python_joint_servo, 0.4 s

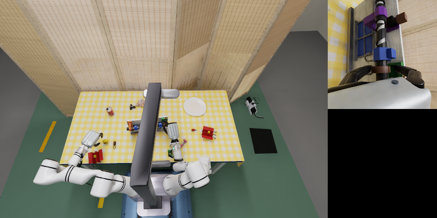R joints 25 -124 21 -63 -97 89 -20, 428 -83 193, 66 58 -47, 58 -1 81, 43, tips -7 68 134, -6 132 141, -14 89 85, -32 88 81, -51 93 79. L joints -16 -51 3 -92 101 74 1, 331 373 193, 19 -32 -93, 87 -39 31, 33, tips 13 68 134, 16 123 141, 20 86 84, 37 87 77, 56 94 73. Camera -163 -44 1365, 53 -3 -85, -5 -100 1
right.servo_j([0.443, -2.159, 0.366, -1.106, -1.697, 1.545, -0.355])
right.gripper.move(0.043)
right.move_thumb(-0.007, 0.068, 0.134)
right.move_index(-0.006, 0.132, 0.141)
right.move_middle(-0.014, 0.089, 0.085)
right.move_ring(-0.032, 0.088, 0.081)
right.move_little(-0.051, 0.093, 0.079)
left.servo_j([-0.285, -0.893, 0.049, -1.613, 1.759, 1.289, 0.017])
left.gripper.move(0.033)
left.move_thumb(0.013, 0.068, 0.134)
left.move_index(0.016, 0.123, 0.141)
left.move_middle(0.020, 0.086, 0.084)
left.move_ring(0.037, 0.087, 0.077)
left.move_little(0.056, 0.094, 0.073)

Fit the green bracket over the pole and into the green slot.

right.servo_j([0.404, -2.105, 0.338, -1.200, -1.706, 1.542, -0.392])
right.gripper.move(0.050)
left.gripper.move(0.037)
left.move_index(0.016, 0.122, 0.140)
